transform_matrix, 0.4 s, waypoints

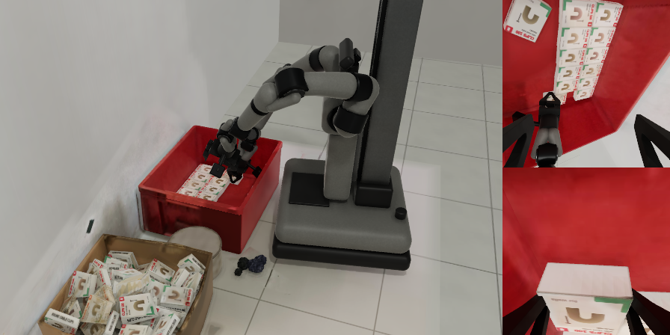R 412 -259 30, 27 -18 -95, 27 96 -11, 61. L 422 70 320, 41 -35 -84, 90 0 44, 84. Camera 93 1577 1354, 11 -82 -56, -99 -13 0
right matrix: -0.923 0.272 0.271 0.412 0.228 0.956 -0.183 -0.259 -0.309 -0.107 -0.945 0.030; gripper: 0.061
left matrix: 0.155 0.899 0.410 0.422 0.937 -0.002 -0.350 0.070 -0.314 0.439 -0.842 0.320; gripper: 0.084

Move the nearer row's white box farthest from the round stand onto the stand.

right matrix: -0.944 0.163 0.287 0.412 0.115 0.977 -0.177 -0.250 -0.310 -0.134 -0.941 0.095; gripper: 0.044
left matrix: 0.152 0.901 0.405 0.422 0.936 -0.001 -0.351 0.070 -0.316 0.433 -0.844 0.320
